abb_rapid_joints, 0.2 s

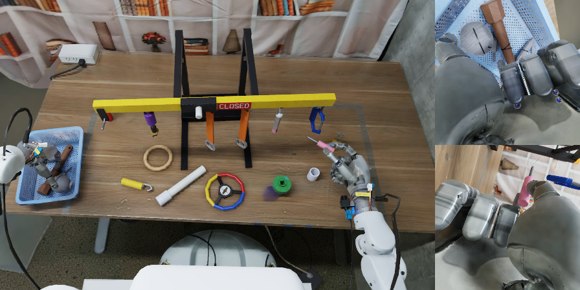R joints -95 -31 15 -116 38 4 -1, 467 -319 192, 60 80 0, -70 52 49, 11, tips -50 -151 232, -51 -170 232, -27 -142 137, -6 -144 132, 16 -145 128. L joints 84 62 -26 -102 38 -10 -50, 407 528 87, -30 16 -94, 92 30 -25, 77, tips -59 126 228, -59 216 228, -21 153 128, -1 156 123, 20 157 118. Camera 0 -1 1015, 50 1 -87, 2 -100 0
T_ROB_R: MoveAbsJ [-95.3,-31.4,15.1,-115.6,38.5,4.3,-1.3], vmax, fine, tool0;
T_ROB_R: g_MoveTo 11.0;
T_ROB_R: Set_thumb [-50.1,-151.4,231.7];
T_ROB_R: Set_index [-51.2,-170.3,232.1];
T_ROB_R: Set_middle [-26.7,-142.1,136.7];
T_ROB_R: Set_ring [-5.8,-143.6,132.2];
T_ROB_R: Set_little [16.0,-145.0,128.4];
T_ROB_L: MoveAbsJ [84.3,62.5,-26.2,-101.8,38.5,-10.3,-49.5], vmax, fine, tool0;
T_ROB_L: g_MoveTo 76.8;
T_ROB_L: Set_thumb [-58.6,125.7,228.2];
T_ROB_L: Set_index [-59.0,216.3,228.1];
T_ROB_L: Set_middle [-21.3,152.9,127.6];
T_ROB_L: Set_ring [-0.7,156.2,123.3];
T_ROB_L: Set_little [20.2,157.2,118.2];

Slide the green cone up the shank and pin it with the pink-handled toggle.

T_ROB_R: g_MoveTo 0.0;
T_ROB_R: Set_thumb [-50.4,-150.8,232.0];
T_ROB_R: Set_index [-51.0,-169.9,231.9];
T_ROB_L: MoveAbsJ [86.8,62.0,-31.1,-107.8,39.0,-9.1,-52.9], vmax, fine, tool0;
T_ROB_L: g_MoveTo 79.4;
T_ROB_L: Set_thumb [-58.5,125.9,228.3];
T_ROB_L: Set_index [-58.9,216.1,228.1];
T_ROB_L: Set_middle [-21.3,153.0,127.5];
T_ROB_L: Set_little [20.1,157.3,118.2];
